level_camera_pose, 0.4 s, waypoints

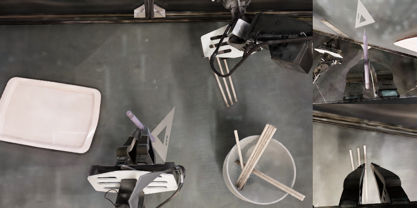R 161 674 337, -4 94 33, 98 -3 19, 10. L -27 596 126, 13 50 86, -95 30 -3, 8. Camera 703, 0 96 29, 100 0 0
R540668334496594533598497519010 L493649281513550586405530497008

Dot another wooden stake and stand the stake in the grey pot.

R539670338494594535598500519010 L493649281513550586405530497000
